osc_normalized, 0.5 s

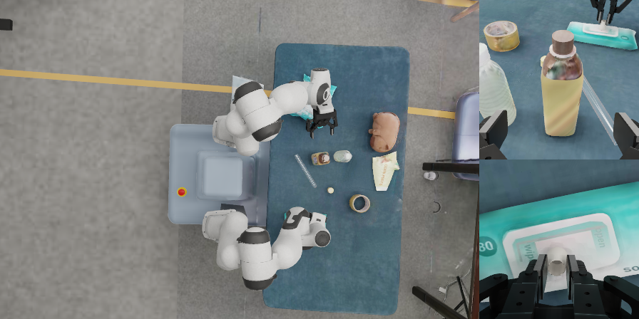R 379 -190 65, 0 0 -100, 99 -17 0, 17. L 375 263 189, 25 -81 -53, -96 -29 0, 85. Camera -56 107 2014, 3 0 -100, 99 11 3

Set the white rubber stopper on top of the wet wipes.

[-0.003, 0.002, 0.006, 0.005, 0.000, -0.007, 0.11, 0.000, 0.000, 0.000, 0.000, 0.000, 0.000, -0.99]
